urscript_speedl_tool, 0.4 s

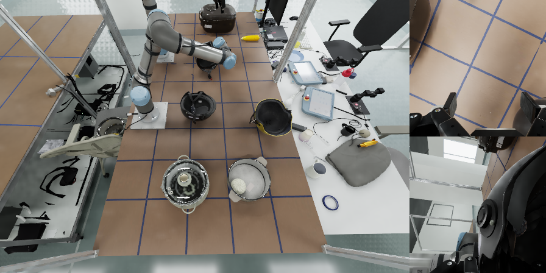R -2 773 1249, -57 21 79, 24 97 -8, 31. L 115 649 1544, 15 99 6, 44 -1 -90, 87. Camera 993, -1 87 49, 100 1 0

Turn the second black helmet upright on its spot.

speedl(in_tool([-0.012, 0.014, -0.003, 0.33, 0.23, -0.13]), a=5) # right
rq_move(254) # right
speedl(in_tool([0.000, 0.000, 0.000, 0.00, 0.00, 0.00]), a=5) # left
rq_move(1) # left
